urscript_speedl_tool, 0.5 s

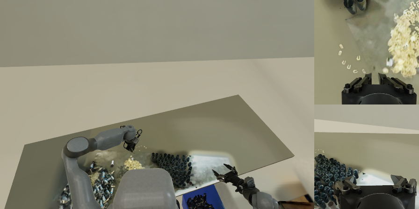R 375 997 351, -34 58 74, 91 1 41, 89. L -216 1189 554, 0 100 0, -49 0 -87, 18. Camera 1236, -1 75 67, 100 1 0

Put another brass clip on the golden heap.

speedl(in_tool([0.000, 0.000, 0.000, 0.00, 0.00, 0.00]), a=5) # right
rq_move(0) # right
speedl(in_tool([0.050, -0.063, 0.026, 0.00, 0.00, 0.00]), a=5) # left
rq_move(203) # left
